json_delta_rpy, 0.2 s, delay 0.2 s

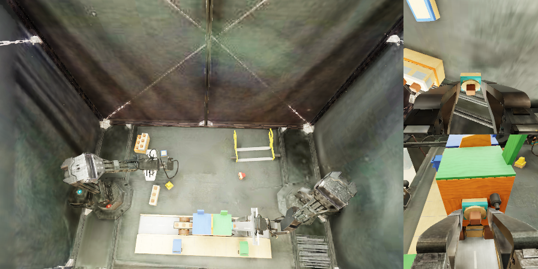R -125 -133 113, 1 97 -25, 100 -1 2, 31. L 169 316 50, 29 40 -87, -95 -3 -32, 30. Camera -224 7 1240, 44 1 -90, 3 -100 0

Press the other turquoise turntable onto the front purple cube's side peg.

{"right": {"grip": 0.00}, "left": {"position": {"x": 2.2, "y": -11.2, "z": 4.0}, "rotation": {"roll": -2.6, "pitch": -7.4, "yaw": -0.4}, "grip": 0.00}}
